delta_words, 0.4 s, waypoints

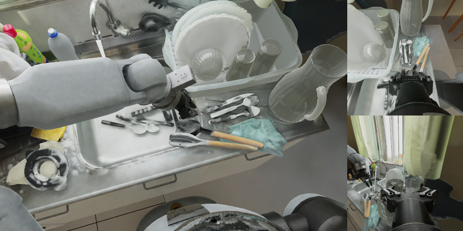R 523 524 368, -69 27 67, 70 -2 72, 102. L 70 732 310, 46 88 14, 28 1 -96, 24. Camera 977, 0 93 37, 100 0 0

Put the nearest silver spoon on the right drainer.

L left 1 down 1 near 2 tipaway 0 open 1
